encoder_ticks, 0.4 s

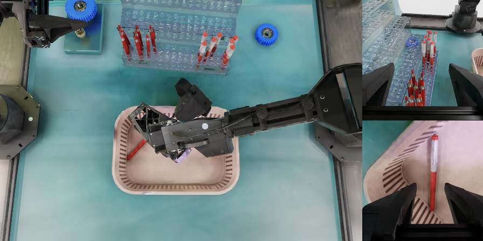R joints 9 30 -11 -16 60 148, -36 57 82, 21 23 -95, -64 -71 -31, 32. L joints 67 -30 56 84 -61 -64, 178 194 272, 10 -99 -13, -100 -10 1, 62. Camera -161 6 793, 21 -2 -98, 0 -100 2
2153,2388,1927,1868,2731,3728,32,2809,1712,2686,3002,1352,1319,62

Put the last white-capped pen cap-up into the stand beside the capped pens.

2115,2426,1990,1921,2588,3683,25,2809,1712,2686,3002,1352,1319,64
